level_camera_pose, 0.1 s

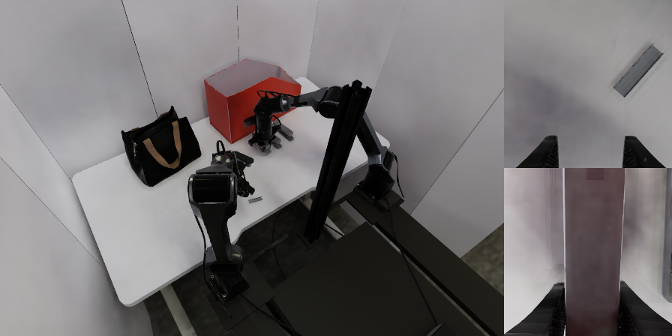R 52 960 892, 4 100 4, 83 -5 55, 27. L -48 905 634, 13 97 20, 85 -1 -53, 36. Camera 992, 0 78 63, 100 0 0
R513740473504600504583495555027 L488726408513597520585499447036

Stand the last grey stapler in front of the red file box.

R510739477497600507578498562000
